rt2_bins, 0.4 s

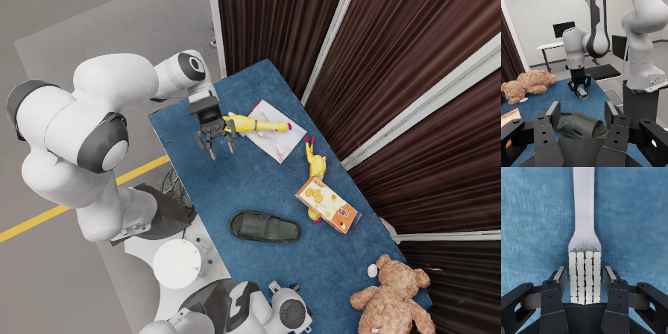R 332 -285 21, 1 -4 -100, -98 -19 0, 43. L 372 220 268, -15 -97 -19, -97 18 -16, 52. Camera 308 -60 1162, 13 21 -97, 88 -47 1

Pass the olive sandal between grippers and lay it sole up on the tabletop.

0 135 147 185 132 136 145 74 128 128 128 128 128 128 98
